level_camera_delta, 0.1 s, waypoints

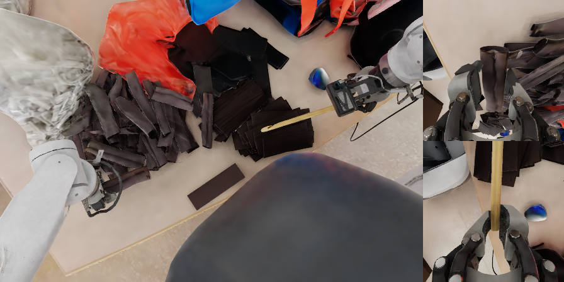R 301 827 291, -40 90 -14, -34 0 94, 11. L -256 875 98, 0 100 -1, -40 0 92, 28. Camera 989, 0 97 24, 100 0 0

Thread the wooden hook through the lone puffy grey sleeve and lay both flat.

R464500486499492500489 L482496502501498501472
